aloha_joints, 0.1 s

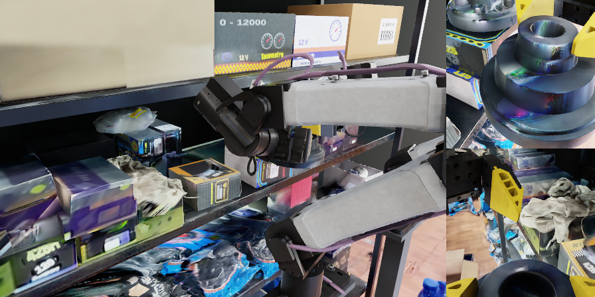R joints 9 38 18 5 -62 -13, 187 -26 213, 32 94 -12, 95 -33 0, 52. L joints 10 40 32 -47 68 52, 171 73 200, 37 -88 -31, -92 -39 1, 94. Camera -245 586 420, 70 -63 -34, -67 -74 0
[0.171, 0.704, 0.560, -0.813, 1.185, 0.908, 0.99, 0.149, 0.667, 0.319, 0.087, -1.080, -0.229, 0.55]

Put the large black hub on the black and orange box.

[0.178, 0.724, 0.574, -0.881, 1.242, 1.011, 1.00, 0.221, 0.810, 0.344, 0.210, -1.103, -0.218, 0.37]
